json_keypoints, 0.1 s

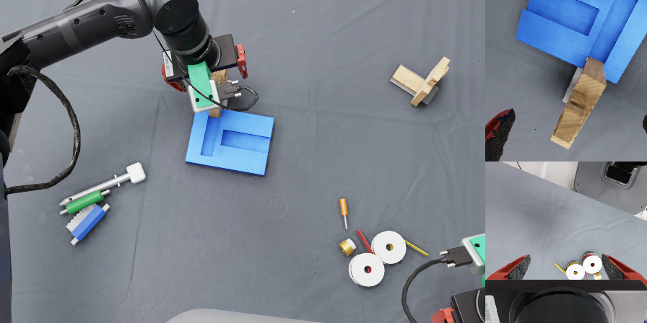R 194 -266 194, -11 1 -99, -32 95 4, 98. L 526 120 106, -5 -19 -98, -27 95 -17, 97. Camera 206 41 921, 22 2 -97, 9 -100 0
{"right": {"points": [206.8, -267.6, 313.1, 212.7, -322.1, 191.2, 175.5, -210.6, 196.4]}, "left": {"points": [532.0, 142.8, 223.2, 510.8, 174.8, 95.5, 542.0, 64.3, 115.8]}}

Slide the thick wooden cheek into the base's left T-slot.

{"right": {"points": [206.8, -267.7, 313.1, 212.6, -322.1, 191.2, 175.5, -210.7, 196.4]}, "left": {"points": [535.7, 157.3, 221.0, 503.7, 178.0, 93.0, 552.1, 74.2, 117.7]}}
